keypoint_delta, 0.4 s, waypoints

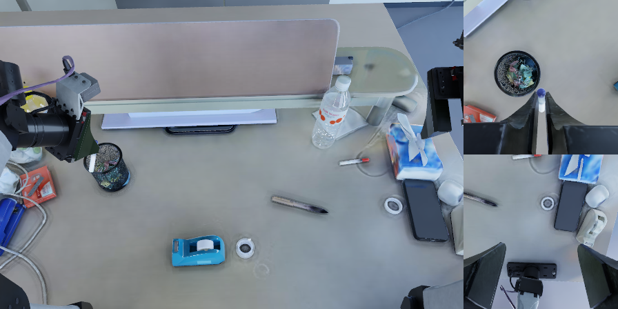R 381 465 370, -4 89 45, 100 2 5, 87. L -281 557 403, 44 70 56, 80 -2 -60, 8. Camera 762, 0 82 57, 100 0 0

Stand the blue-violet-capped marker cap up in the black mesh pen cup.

R500500500 L466505509520444535533443526
